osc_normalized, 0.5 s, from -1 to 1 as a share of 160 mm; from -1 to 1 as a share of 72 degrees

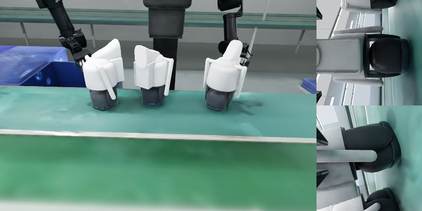R 188 -345 156, 72 65 -24, -60 76 26, 39. L 101 338 172, 86 -51 -1, 51 86 -3, 101. Camera 1089 -19 512, -85 -1 -52, -2 100 2

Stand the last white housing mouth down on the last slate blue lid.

[-0.232, -0.208, 0.079, 0.000, 0.000, 0.000, 0.26, 0.000, 0.000, 0.000, 0.000, 0.000, 0.000, -0.89]
